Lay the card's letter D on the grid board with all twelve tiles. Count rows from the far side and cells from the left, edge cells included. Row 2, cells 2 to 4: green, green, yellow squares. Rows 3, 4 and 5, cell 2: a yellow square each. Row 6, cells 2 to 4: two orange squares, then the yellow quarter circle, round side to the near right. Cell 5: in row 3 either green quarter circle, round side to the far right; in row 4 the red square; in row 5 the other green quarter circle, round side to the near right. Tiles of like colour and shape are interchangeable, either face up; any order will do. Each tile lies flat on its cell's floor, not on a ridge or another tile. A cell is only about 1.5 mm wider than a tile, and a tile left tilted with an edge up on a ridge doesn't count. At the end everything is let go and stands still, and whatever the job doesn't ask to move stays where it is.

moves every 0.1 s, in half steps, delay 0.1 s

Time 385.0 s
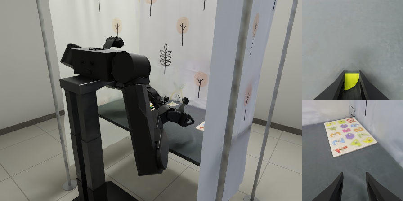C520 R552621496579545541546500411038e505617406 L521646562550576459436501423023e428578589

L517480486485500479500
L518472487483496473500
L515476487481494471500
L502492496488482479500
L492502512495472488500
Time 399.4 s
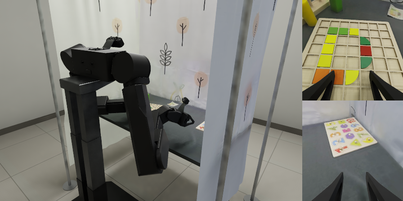C520 R552621496579545541546500411038e505617406 L480642592531561573593497463059e397618559

L496460485490504506500
L498466488493504504500
L496468495497504503500e498494510
L500472497498504501500e496504495
L496480495496498498500
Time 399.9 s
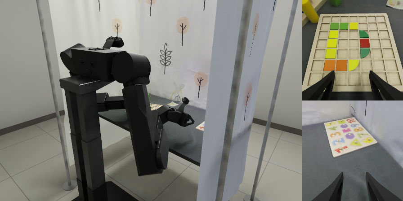C520 R552621496579545541546500411038e505617406 L477637588528570566592501461059e397615563

L495490488494500499500
L497492484494502499500
L497488487496502501500e493512482
L495490488496502501500e494516477
L498496491495498497500
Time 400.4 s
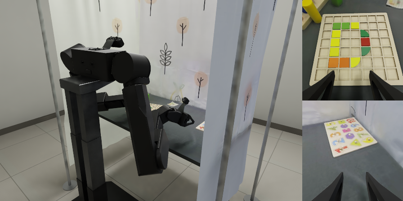C520 R552621496579545541546500411038e505617406 L475635586526573564592502461059e396615562

L508492494
L509490498
L509490498
L509492498
L507492499
L509492498
L509492498
L509492498
L509492498
L507492499
L507492499
L503494500
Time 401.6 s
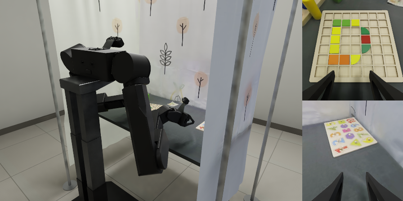C520 R552621496579545541546500411038e505617406 L475635585526574562592500461059e395617560

L503494500
L503494500
L504496502
L504496502
L503496500
L503496500
L503496500
L503496500
L503496500
L503496500
L501496502
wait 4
L495510494504500499460
L488524486506500498460
L481534477510502497462
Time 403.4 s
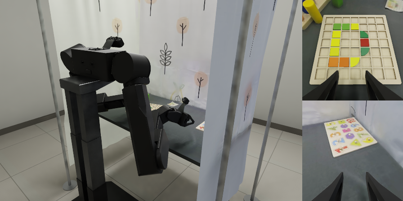C520 R552621496579545541546500411038e505617406 L476633586528570566592499461035e394617559

L480534475515502496483e462526445
L480532473509502498500e469524450
L480532473499498498505
L487520482
L490516485
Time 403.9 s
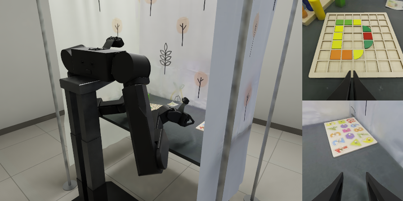C520 R552621496579545541546500411038e505617406 L472639582531562572592500461004e388622551

L489518483498500501500
L490522482495500504500e489510475
L493522482491502505500e492508478
L493520485490500503500
L494512492
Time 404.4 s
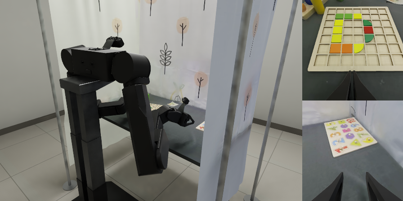C520 R552621496579545541546500411038e505617406 L470641579530564570592500461004e387623547

L495510494
L495508494
L495508494
L495508494
L495508494
L495508494
L496508495
L497506497
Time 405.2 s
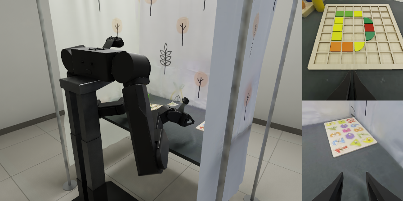C520 R552621496579545541546500411038e505617406 L470642579530565569592500461004e387623547

L496506495
L497506497
L497506497
L497506497
L496506495
L496506495
L497506497
L497506497
L497506497
L497506497
L497506497
L497506497
L497506497
L497504497
L497504500
L499502498
L497510500
L497516503
L497520503
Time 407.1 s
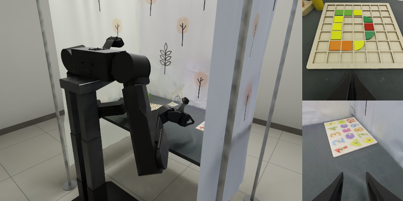C520 R552621496579545541546500411038e505617406 L470643578531565569592499460004e386623547

L497522505
L499520511
L502518514
L506512516
L510506518
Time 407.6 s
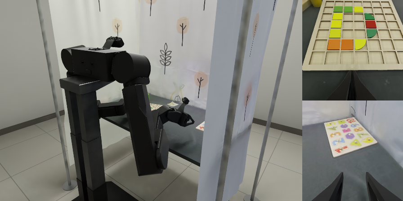C520 R552621496579545541546500411038e505617406 L470646580531566568592499460004e386623546

L513502518
L517500520
L519500523
L519500523
L513502518
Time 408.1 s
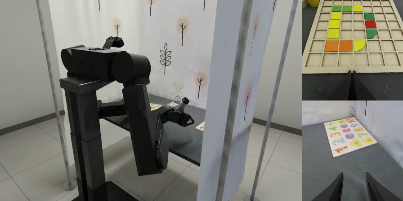C520 R552621496579545541546500411038e505617406 L472646581531566568592499460004e388623547

L507502515
L503502510
L503502510
L500492500
L495482491
L509454505497500503540
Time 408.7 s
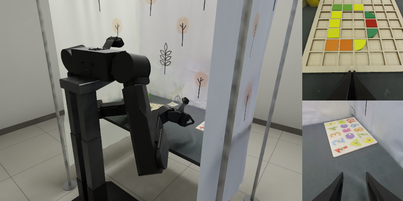C520 R552621496579545541546500411038e505617406 L472646582529567568592499461004e389623548

L525434521491502505540
L538422546497502500540
L533434548499502498523e534480544
L510470528498500501511e513490518
L501486517
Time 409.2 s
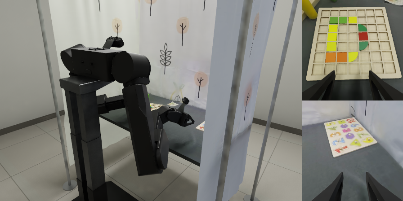C520 R552621496579545541546500411038e505617406 L477635585527574561592499460058e396620556

L502494506
L502494506
L502494506
L502494506
L502494506
L502496506
L502496506
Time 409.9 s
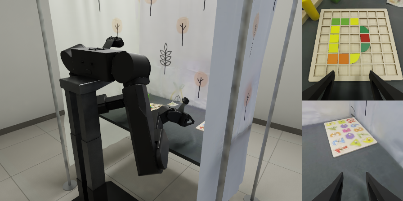C520 R552621496579545541546500411038e505617406 L477635586527574562592500461059e396619556

L502496506
L501496504
L501496504
L501498504
L500498503
hold
L500498503
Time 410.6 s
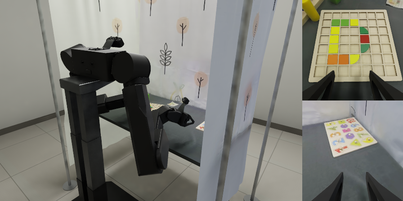C520 R552621496579545541546500411038e505617406 L477635586527574562592499461059e396619556

L500498503
hold
L501498504
L501498504
hold
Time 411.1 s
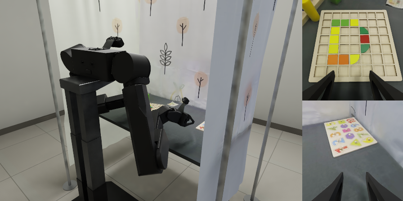C520 R552621496579545541546500411038e505617406 L477635586527574562592499461059e396619556

hold
hold
hold
hold
hold
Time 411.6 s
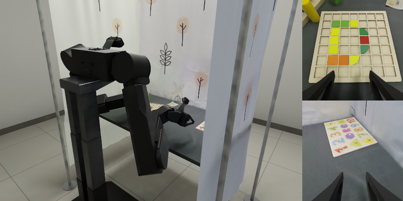C520 R552621496579545541546500411038e505617406 L477634587527574562592499461059e396619556

done
